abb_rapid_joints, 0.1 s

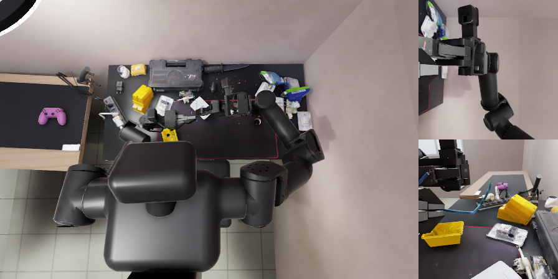R joints -24 -49 38 -98 -131 62 -12, 326 -59 191, -5 91 -41, 4 -40 -91, 3. L joints 9 25 -23 -112 20 -2 -57, 289 -33 228, 6 -100 7, -100 -6 1, 0. Camera 80 -104 984, 15 0 -99, -1 -100 0
T_ROB_R: MoveAbsJ [-24.4,-49.2,38.0,-98.1,-130.7,62.3,-12.5], vmax, fine, tool0;
T_ROB_R: g_MoveTo 2.6;
T_ROB_L: MoveAbsJ [8.9,25.1,-22.9,-111.9,19.9,-2.5,-57.0], vmax, fine, tool0;
T_ROB_L: g_MoveTo 0.0;

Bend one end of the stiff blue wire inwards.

T_ROB_R: MoveAbsJ [-24.1,-49.0,38.3,-98.6,-130.6,63.9,-11.3], vmax, fine, tool0;
T_ROB_R: g_MoveTo 0.0;
T_ROB_L: MoveAbsJ [5.1,25.3,-20.6,-108.5,21.6,-1.9,-58.4], vmax, fine, tool0;
